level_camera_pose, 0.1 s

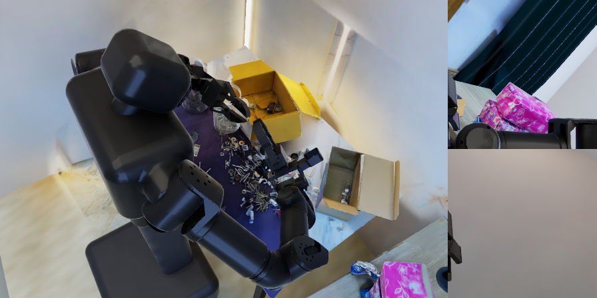R 93 837 643, -50 -70 51, 10 53 84, 26. L 52 818 659, 70 5 -71, -49 76 -42, 14. Camera 1097, -1 83 55, 100 1 0
R523709411450430551510553584026 L513704415570505429451576458014

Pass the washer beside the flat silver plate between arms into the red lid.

R522709411450429551510553584026 L513705415570505429451576458000
